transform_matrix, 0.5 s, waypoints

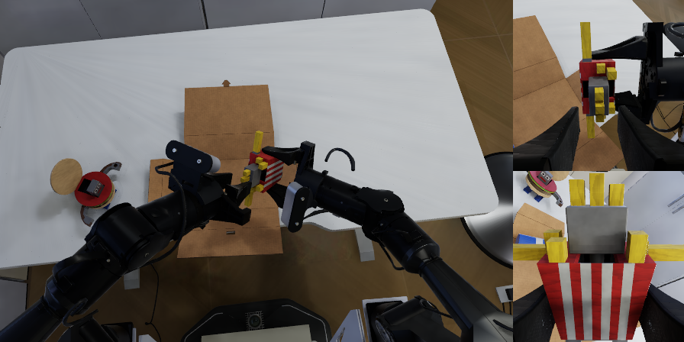R 285 -53 197, 55 77 -31, 68 -21 70, 60. L 235 5 260, 48 -57 -67, -54 -79 28, 33. Camera 31 -22 854, 36 -2 -93, -7 -100 -1
right matrix: -0.478 0.683 0.552 0.285 0.597 -0.209 0.775 -0.053 0.644 0.700 -0.308 0.197; gripper: 0.060
left matrix: 0.687 -0.544 0.481 0.235 -0.228 -0.790 -0.569 0.005 0.689 0.281 -0.668 0.260; gripper: 0.033

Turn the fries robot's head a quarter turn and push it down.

right matrix: -0.480 0.681 0.554 0.285 0.601 -0.205 0.773 -0.053 0.639 0.703 -0.311 0.197; gripper: 0.020
left matrix: 0.681 -0.539 0.496 0.247 -0.220 -0.797 -0.563 -0.008 0.698 0.274 -0.661 0.248; gripper: 0.000
